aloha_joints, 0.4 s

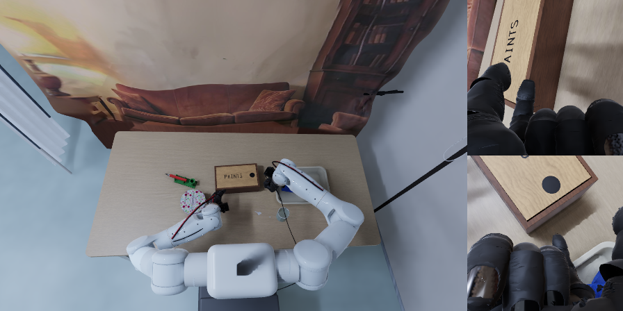R joints -34 -42 20 -96 151 11 -80, 496 -167 139, 86 21 -47, 48 -2 87, 61, tips -11 -112 196, -6 -187 201, -6 -135 119, 4 -134 105, 26 -135 103. L joints 67 -51 -26 -115 -87 7 76, 425 61 115, 89 -45 -1, 14 30 -94, 24, tips 17 136 190, 19 170 187, -2 143 106, 14 142 90, 39 133 86. Camera -103 27 1410, 50 -2 -87, -4 -100 0
[1.178, -0.891, -0.455, -2.014, -1.520, 0.124, 1.333, 0.25, 0.017, 0.136, 0.190, 0.019, 0.170, 0.187, -0.002, 0.143, 0.106, 0.014, 0.142, 0.090, 0.039, 0.133, 0.086, -0.598, -0.726, 0.350, -1.672, 2.630, 0.193, -1.404, 0.68, -0.011, -0.112, 0.196, -0.006, -0.187, 0.201, -0.006, -0.135, 0.119, 0.004, -0.134, 0.105, 0.026, -0.135, 0.103]

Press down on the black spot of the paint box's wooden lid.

[1.162, -0.960, -0.558, -1.962, -1.682, 0.197, 1.406, 0.23, 0.017, 0.136, 0.190, 0.020, 0.170, 0.187, -0.002, 0.143, 0.106, 0.014, 0.142, 0.090, 0.039, 0.133, 0.086, -0.489, -0.860, 0.227, -1.626, 2.586, 0.090, -1.409, 0.80, -0.017, -0.107, 0.197, -0.011, -0.193, 0.202, -0.006, -0.136, 0.119, 0.004, -0.134, 0.105, 0.026, -0.135, 0.103]
